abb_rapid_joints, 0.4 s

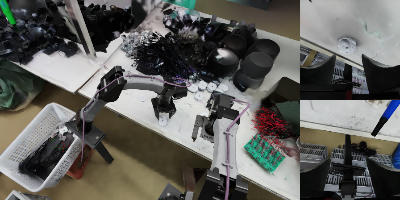R joints 17 89 77 -70 0 0, 255 -234 151, 13 4 -99, 30 -95 0, 86. L joints -41 129 105 -68 0 -89, 297 4 43, -3 3 -100, 74 -67 -4, 63. Camera -92 -187 908, 43 31 -85, 59 -81 0
T_ROB_R: MoveAbsJ [16.7,89.3,76.6,-69.8,0.0,-0.4], vmax, fine, tool0;
T_ROB_R: g_MoveTo 86.4;
T_ROB_L: MoveAbsJ [-41.0,129.4,105.2,-68.2,0.1,-89.2], vmax, fine, tool0;
T_ROB_L: g_MoveTo 63.0;

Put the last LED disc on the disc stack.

T_ROB_R: g_MoveTo 86.5;
T_ROB_L: MoveAbsJ [-35.3,121.7,98.8,-67.8,0.4,-94.2], vmax, fine, tool0;
